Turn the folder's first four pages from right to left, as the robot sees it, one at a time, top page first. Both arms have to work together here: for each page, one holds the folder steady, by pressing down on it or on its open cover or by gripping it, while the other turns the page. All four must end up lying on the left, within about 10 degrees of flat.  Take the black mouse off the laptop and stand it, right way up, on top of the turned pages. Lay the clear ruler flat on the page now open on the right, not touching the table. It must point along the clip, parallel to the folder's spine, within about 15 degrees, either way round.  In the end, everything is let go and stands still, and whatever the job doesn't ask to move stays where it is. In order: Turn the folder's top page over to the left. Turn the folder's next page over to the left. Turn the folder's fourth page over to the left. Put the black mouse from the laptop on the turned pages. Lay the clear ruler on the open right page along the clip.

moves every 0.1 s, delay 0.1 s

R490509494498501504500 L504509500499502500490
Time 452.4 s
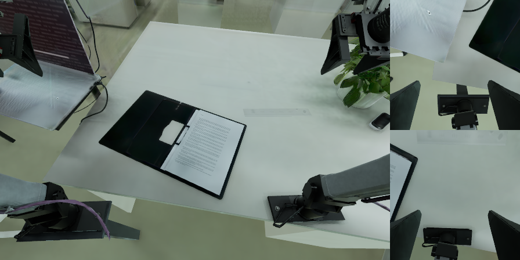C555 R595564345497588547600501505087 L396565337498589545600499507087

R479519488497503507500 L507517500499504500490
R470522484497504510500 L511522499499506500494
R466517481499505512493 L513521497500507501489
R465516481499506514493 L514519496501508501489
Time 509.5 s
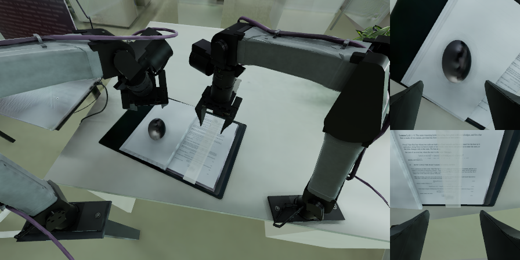C555 R517609330500600498591499459065 L464602345490583555598500517079

hold
hold
hold
hold
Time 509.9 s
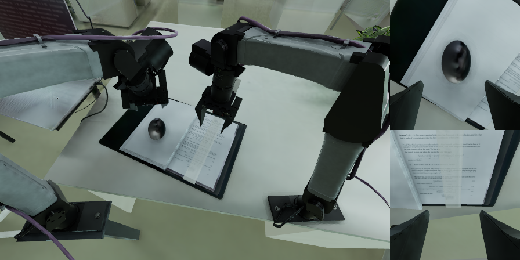C555 R517609330500600498591499459065 L464602345491583555598500517079

hold
hold
hold
hold
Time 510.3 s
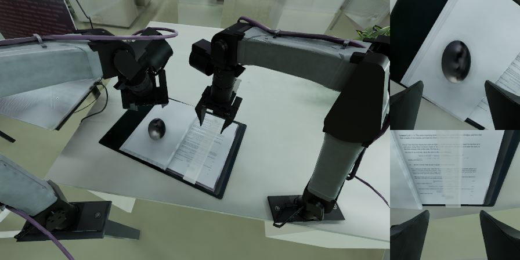C555 R517609330500600498591499459065 L464602345491583555598500517079

done
